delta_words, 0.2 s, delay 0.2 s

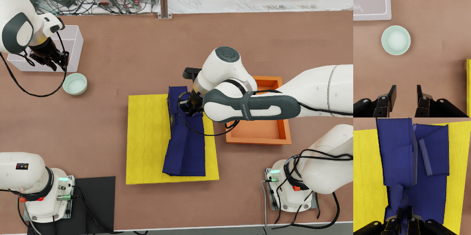R 61 884 393, -24 97 -7, 97 24 7, 12. L -450 786 542, -1 100 0, 100 1 -5, 36. Camera 1099, 1 92 39, 100 -1 0

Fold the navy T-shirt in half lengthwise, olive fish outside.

R right 53 down 52 away 2 tipaway 1 cw 1 tipleft 11 close 11 L open 1
